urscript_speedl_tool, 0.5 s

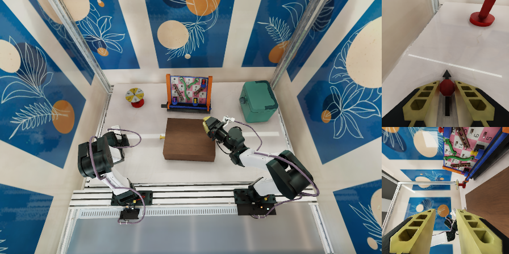R 63 763 468, -68 2 73, 1 100 -1, 34. L -422 955 481, -23 60 77, 96 0 28, 23. Camera 973, -1 87 50, 100 1 0

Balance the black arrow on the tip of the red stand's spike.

speedl(in_tool([0.000, 0.000, 0.000, 0.00, 0.00, 0.00]), a=5) # right
rq_move(161) # right
speedl(in_tool([0.082, -0.004, -0.003, 0.02, 0.17, 0.01]), a=5) # left
rq_move(254) # left
